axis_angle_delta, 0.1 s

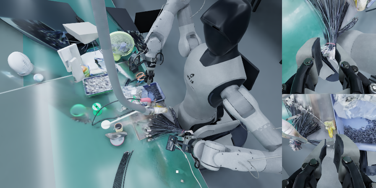R 313 -154 171, 26 40 -88, -22 -86 -45, 11. L 300 248 182, 14 -69 -71, -50 -67 55, 20. Camera 621 552 1121, -20 -55 -81, -94 34 0

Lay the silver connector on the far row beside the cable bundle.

right position: -0.7 2.2 3.1; rotation: 0.81 -0.38 0.46 14.2; gripper: 0.0
left position: -0.9 -3.1 3.4; rotation: -0.99 0.08 -0.12 9.0; gripper: 1.9
